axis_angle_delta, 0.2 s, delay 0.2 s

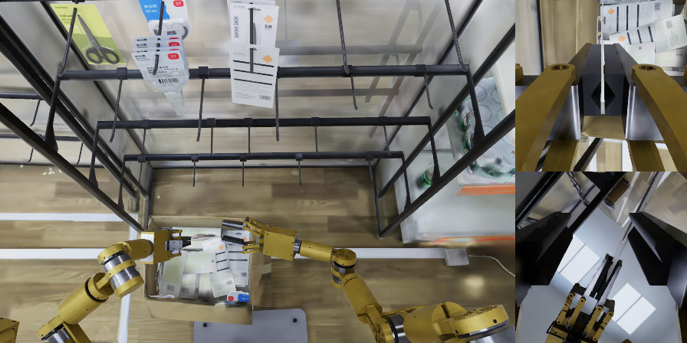R 389 50 519, 30 93 -21, -74 9 -67, 44. L 358 171 549, 26 -30 -92, -95 7 -29, 2. Camera 68 -50 1909, 35 -1 -94, -5 -100 -1

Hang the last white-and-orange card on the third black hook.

right position: 0.0 0.0 0.0; gripper: 4.5
left position: 1.3 -1.1 -1.3; rotation: -0.18 -0.96 -0.20 8.2; gripper: 0.0
